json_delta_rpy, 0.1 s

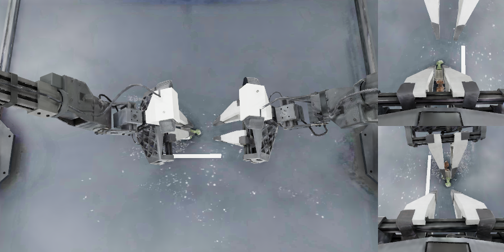R 47 -75 53, -1 80 -60, 100 1 0, 26. L 56 6 25, 7 -74 -66, -100 -10 0, 12. Camera -169 -9 788, 29 1 -96, 0 -100 -1

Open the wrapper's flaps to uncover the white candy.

{"right": {"grip": 0.43}, "left": {"grip": 0.29}}
